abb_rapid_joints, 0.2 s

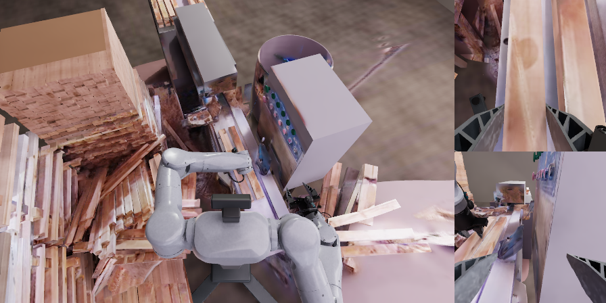R joints -160 -73 122 -129 31 -10 27, 258 -298 159, 94 25 -24, 27 -96 3, 78. L joints 15 -81 18 -84 -145 -16 73, 443 -20 20, 41 14 -90, 33 -94 0, 42. Camera -124 1 1206, 48 2 -88, 1 -100 -2
T_ROB_R: MoveAbsJ [-160.2,-73.2,122.5,-129.3,31.3,-10.2,26.8], vmax, fine, tool0;
T_ROB_R: g_MoveTo 78.4;
T_ROB_L: MoveAbsJ [15.5,-80.6,17.9,-83.8,-144.5,-16.1,73.2], vmax, fine, tool0;
T_ROB_L: g_MoveTo 42.1;

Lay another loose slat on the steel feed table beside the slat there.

T_ROB_L: MoveAbsJ [15.4,-80.9,18.0,-83.3,-144.8,-15.7,73.3], vmax, fine, tool0;
T_ROB_L: g_MoveTo 57.2;
